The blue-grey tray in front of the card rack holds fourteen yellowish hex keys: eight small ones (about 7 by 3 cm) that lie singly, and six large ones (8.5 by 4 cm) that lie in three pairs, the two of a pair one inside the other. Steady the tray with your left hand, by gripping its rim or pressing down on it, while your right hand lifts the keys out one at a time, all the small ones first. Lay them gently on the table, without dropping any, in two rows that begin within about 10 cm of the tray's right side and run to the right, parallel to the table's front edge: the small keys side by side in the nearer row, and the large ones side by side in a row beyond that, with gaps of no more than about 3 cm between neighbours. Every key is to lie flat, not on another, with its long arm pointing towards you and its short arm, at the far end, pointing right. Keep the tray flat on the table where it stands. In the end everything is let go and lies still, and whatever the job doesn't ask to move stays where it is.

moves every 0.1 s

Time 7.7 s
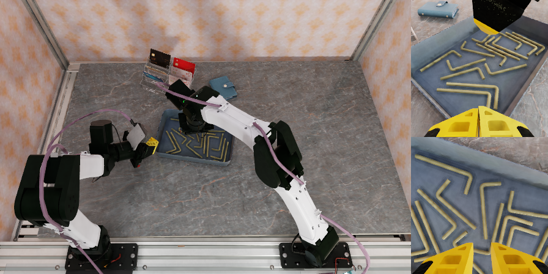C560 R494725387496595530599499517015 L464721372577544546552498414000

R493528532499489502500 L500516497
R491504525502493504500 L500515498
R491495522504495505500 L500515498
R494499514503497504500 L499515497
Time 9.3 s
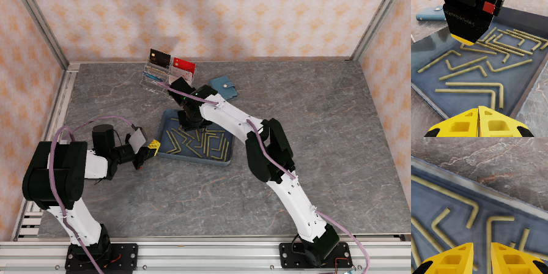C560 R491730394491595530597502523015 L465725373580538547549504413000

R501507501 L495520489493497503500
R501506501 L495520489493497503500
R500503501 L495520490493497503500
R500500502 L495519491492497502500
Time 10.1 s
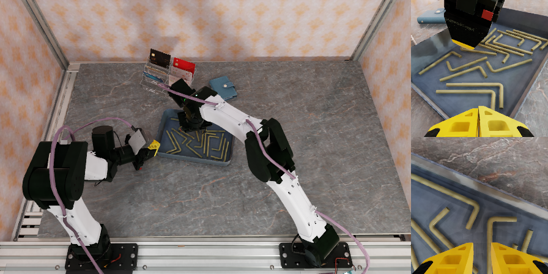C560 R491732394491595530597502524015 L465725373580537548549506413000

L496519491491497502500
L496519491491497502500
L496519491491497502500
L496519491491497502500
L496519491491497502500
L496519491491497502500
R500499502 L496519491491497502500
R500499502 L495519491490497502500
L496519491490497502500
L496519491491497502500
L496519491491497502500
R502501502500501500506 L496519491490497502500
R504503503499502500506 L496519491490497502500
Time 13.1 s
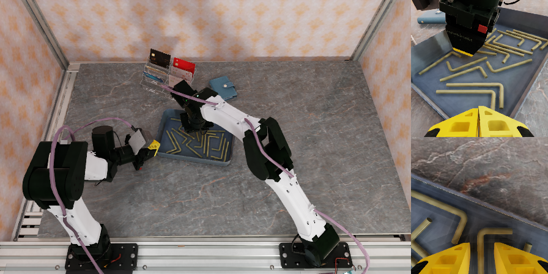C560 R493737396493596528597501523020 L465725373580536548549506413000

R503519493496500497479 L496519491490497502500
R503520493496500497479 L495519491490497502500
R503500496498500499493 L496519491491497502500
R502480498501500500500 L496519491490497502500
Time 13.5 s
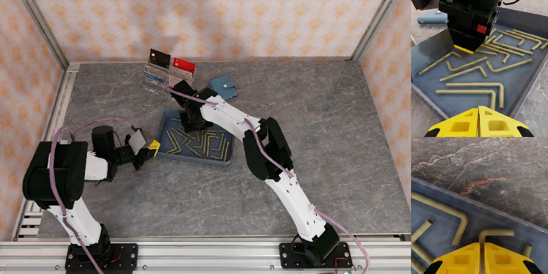C560 R492737396492596528597501523004 L465725373580536548549506413000

R510452494501501501500 L496519491490497502500
R519424490502502501500 L496519491490497502500
R532415487504504503496 L495519491490497502500
R542410487508506506496 L496519491490497502500
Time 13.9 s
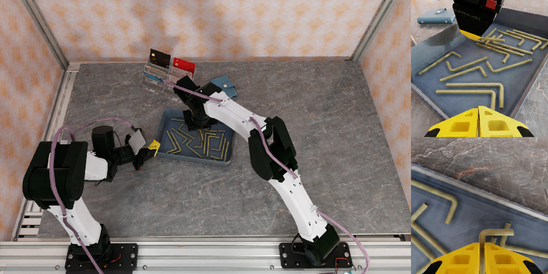C560 R498728393494596527598500521004 L465725373580536548549506413000

R557429480507508506496 L496519491490497502500
R565454476505509504496 L496519491490497502500
R568479475503509502496 L496519491490497502500
R567491475503509502496 L496519491490497502500
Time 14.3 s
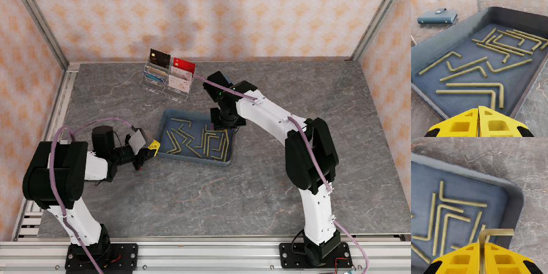C560 R520718385497596527599500511004 L465725373580536548549506413000

R558502478505508503496 L495519491490497502500
R550507482507506504496 L496519491490497502500
R534512489507504504496 L496519491491497502500
R523515494507503504496 L496519491490497502500
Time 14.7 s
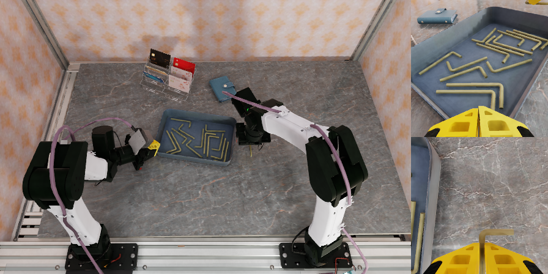C560 R539727377501597525600498503004 L465725373580536548549506413000

R511512498506501504496 L496519491490497502500
R505509499506501503496 L495519491490497502500
R501501502506500503496 L496519491490497502500
R499499502505500503496 L496519491490497502500
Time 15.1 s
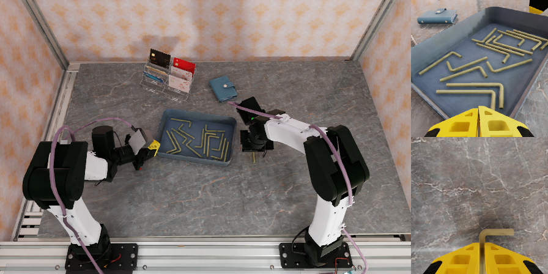C560 R542734375501597526600499502004 L465725373580536548549506413000

R500499500504500502496 L496519491490497502500
R500501499 L496519491490497502500
R501502498 L496519491490497502500
R501503498 L496519491490497502500
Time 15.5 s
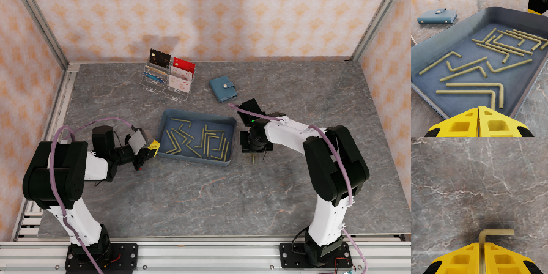C560 R541736376499596528600501502004 L465725373580536548549506413000

R501505497500501500496 L496519491491497502500
R500507495 L496519491490497502500
R501506494 L496519491490497502500
R501503494 L495519491490497502500
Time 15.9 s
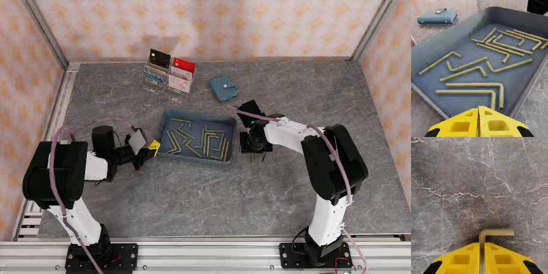C560 R541737376499596529600501502004 L465725373580536548549506413000

R501502494 L496519491490497502500
R502501494 L496519491490497502500
R502501494 L496519491490497502500
R502501494 L496519491490497502500
R502502493 L496519491490497502500
R501502493 L496519491490497502500
R502502494 L496519491490497502500
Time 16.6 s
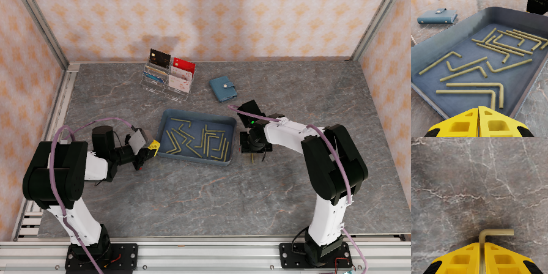C560 R541737376499596529600501502004 L465725373580536548549506413000

R503501493 L496519491490497502500
R503501493 L496519491490497502500
R503501493 L496519491490497502500
R503502493 L496519491490497502500
R503501493 L496519491490497502500
R502496497499501499514 L496519491490497502500
R500490500500500500506 L496519491490497502500
R500481500500500500507 L496519491490497502500
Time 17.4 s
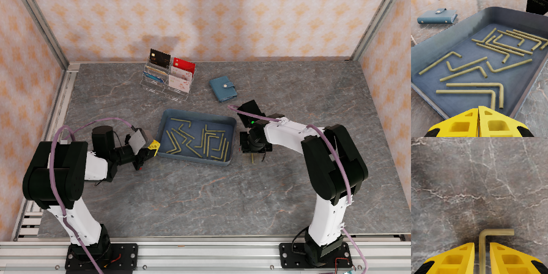C560 R541737376498596529600501502012 L465725373580536548549506413000

R500471499 L496519492491497502500
R497446490494487495514 L496519491490497502500
R495424480488476490512 L495519491490497502500
R481423483488459490506 L496519491490497502500
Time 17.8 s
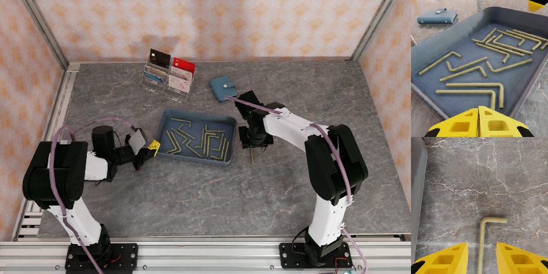C560 R539726377501597523599496513024 L465725373580536548549506413000

R469436482488448490500 L496519491490497502500
R461464478486437489500 L495519491490497502500
R456487478483430488500 L495519491490497502500
R453514481482430488500 L496519491490497502500
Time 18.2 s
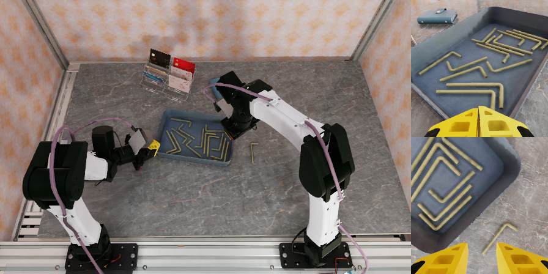C560 R526712377497598519581491559024 L465725373580536548549506413000

R452525484483432491500 L496519491490497502500
R460531487487445495500 L496519491490497502500
R467531490490456498500 L496519491490497502500
R478527491493470499500 L496519491490497502500
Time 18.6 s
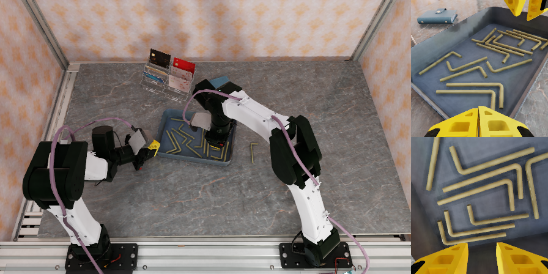C560 R512726375499600503532498595024 L465725373580536548549506413000

R483524495495480500500 L496519491490497502500
R488518496497488501500 L496519491490497502500
R490514498499493502500 L496519491490497502500
R492509498499496502500 L495519491490497502500
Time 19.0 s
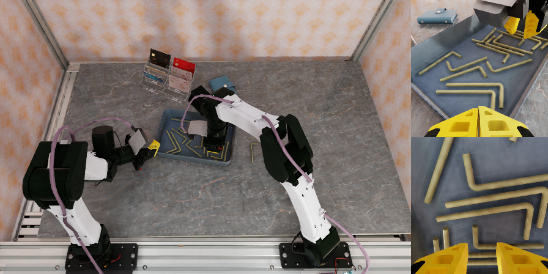C560 R510732375499600500521500598024 L465725373580536548549506413000

R494509495499497502500 L496519491490497502500
R496512492497498501500 L496519491490497502500
R497513491497498500500 L496519491490497502500
R499511493497499499500 L496519492491497502500
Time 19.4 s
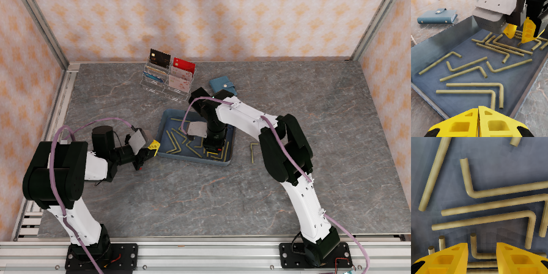C560 R509735375499600501521499598024 L465725373580536548549506413000

R500511493498500498500 L496519491490497502500
R501510493497500498500 L496519491490497502500
R501508493498499498500 L496519491490497502500
R500505493 L496519491490497502500
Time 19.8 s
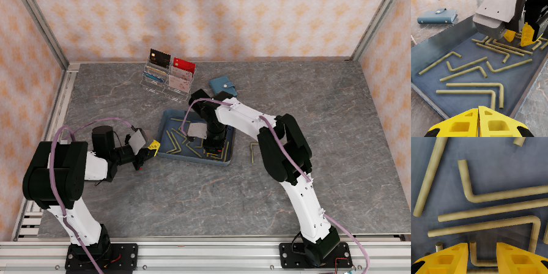C560 R509737375499600501521500598024 L465725373580536548549506413000

R500504493 L495519491490497502500
R500503494 L496519491490497502500
R500502494 L496519491490497502500
R500502494 L496519491490497502500
R500503494 L496519491490497502500
R500502494 L496519491490497502500
R500503494 L496519491490497502500
R500503493 L495519492491497502500
R500502493 L495519491490497502500
R500502493 L496519491490497502500
R500503493 L496519491490497502500
R500502493 L496519491490497502500
R500502494 L496519491490497502500
R500503493 L496519491490497502500
R500502494 L496519491490497502500
R500502494 L496519491490497502500
R500502493 L496519491490497502500
R500503493 L496519491490497502500
R500503494 L496519492490497502500
R500503493 L496519491490497502500
R500503493 L496519491490497502500
R500503493498499498500 L496519491490497502500
R500503493498499498475 L496519491490497502500
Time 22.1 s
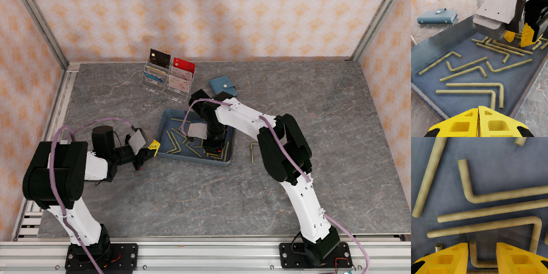C560 R509737375499600500521500598016 L465725373580536548549506413000

R500504493498499498475 L496519492490497502500
R501505494498499498491 L496519491490497502500
R501505494 L496519491491497502500
R501493497499500499500 L496519491490497502500
